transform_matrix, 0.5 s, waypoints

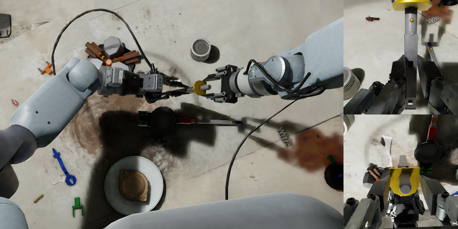R 385 -109 191, 21 52 -83, -97 21 -11, 39. L 400 -64 136, -13 -91 -39, -98 19 -11, 15. Camera 117 19 1204, 20 -3 -98, -14 -99 0
right matrix: -0.116 -0.972 0.206 0.385 -0.831 0.209 0.515 -0.109 -0.544 -0.112 -0.832 0.191; gripper: 0.039
left matrix: -0.175 -0.976 -0.130 0.400 -0.364 0.187 -0.912 -0.064 0.915 -0.113 -0.388 0.136; gripper: 0.015

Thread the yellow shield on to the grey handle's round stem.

right matrix: -0.115 -0.972 0.206 0.387 -0.831 0.208 0.516 -0.102 -0.544 -0.112 -0.832 0.179; gripper: 0.000
left matrix: -0.177 -0.976 -0.130 0.400 -0.364 0.187 -0.912 -0.064 0.914 -0.115 -0.388 0.136; gripper: 0.000
